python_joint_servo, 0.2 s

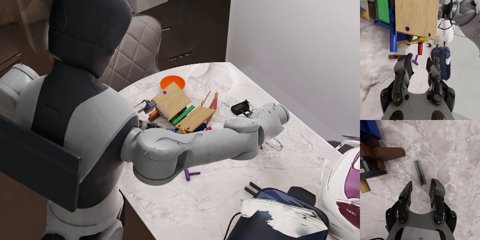R joints -6 -56 -24 -35 -21 -50 13, 568 -294 44, 23 44 -87, 88 -48 -1, 47. L joints 74 -62 -43 -102 3 6 -21, 358 -53 115, 42 -84 -36, -19 -46 87, 32. Camera -613 -669 1398, 60 35 -72, 50 -87 0
right.servo_j([-0.110, -0.984, -0.417, -0.614, -0.367, -0.873, 0.226])
right.gripper.move(0.047)
left.servo_j([1.295, -1.074, -0.743, -1.783, 0.047, 0.108, -0.364])
left.gripper.move(0.032)

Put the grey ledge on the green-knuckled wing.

right.servo_j([-0.122, -1.003, -0.417, -0.578, -0.374, -0.883, 0.210])
right.gripper.move(0.048)
left.gripper.move(0.033)
